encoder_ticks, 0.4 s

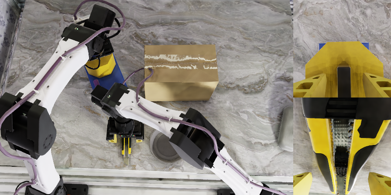R joints 59 142 119 -77 -17 54, 184 93 16, -33 1 -94, 5 -100 -3, 66. L joints -22 113 100 -55 -19 -40, 451 199 149, 43 20 -88, 42 -91 0, 41. Camera -3 -5 935, 35 3 -94, 4 -100 -2
2714,3664,3399,1175,1858,2660,66,1803,3337,3181,1421,1828,1590,41

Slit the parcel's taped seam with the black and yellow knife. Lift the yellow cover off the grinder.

2714,3664,3399,1175,1858,2663,61,1803,3339,3176,1420,1832,1588,36
